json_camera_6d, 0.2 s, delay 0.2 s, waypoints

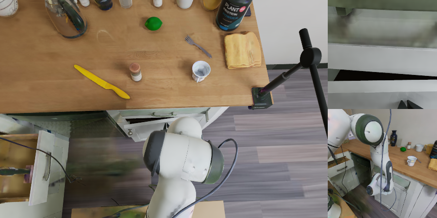R 16 96 1217, -11 -55 83, 99 -13 4, 0. Camera 1456, 2 -30 -95
{"arm": {"position": [0.016, 0.096, 1.217], "rotation": [-0.085, -0.822, -0.562, 0.990, -0.132, 0.043], "gripper": 0.000}}

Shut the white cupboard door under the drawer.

{"arm": {"position": [0.008, 0.077, 1.234], "rotation": [-0.071, -0.828, -0.556, 0.991, -0.123, 0.057], "gripper": 0.000}}
